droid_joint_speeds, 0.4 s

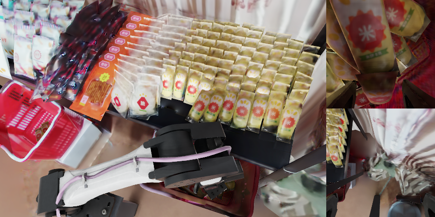R joints -12 74 90 -80 -6 -11, 270 -350 774, 45 1 -89, 1 -100 -1, 90. L joints -60 166 76 6 1 -22, 173 -5 187, 3 -10 -99, -63 -77 6, 49. Camera 62 17 1022, 39 27 -88, 30 -94 -15

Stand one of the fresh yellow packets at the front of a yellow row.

[0.00, 0.00, 0.00, 0.00, 0.00, 0.00, 0.00, 0.00, 0.00, 0.00, 0.00, 0.00, 0.00, 0.45]
